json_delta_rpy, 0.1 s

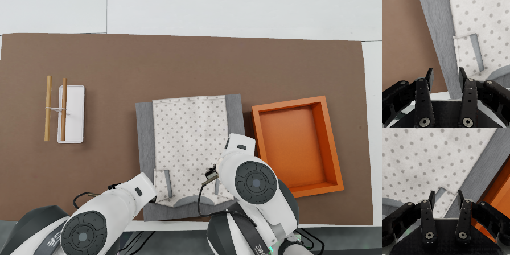R 374 -112 189, 1 1 -100, 50 -86 0, 44. L 296 156 205, 1 -1 -100, -16 -99 1, 44. Camera 433 -1 884, 9 -1 -100, 1 -100 1

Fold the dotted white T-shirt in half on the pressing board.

{"right": {"position": {"x": 9.8, "y": 5.2, "z": -1.2}, "rotation": {"roll": 0.2, "pitch": 0.1, "yaw": 2.7}, "grip": 0.51}, "left": {"position": {"x": -0.7, "y": 6.1, "z": 1.8}}}
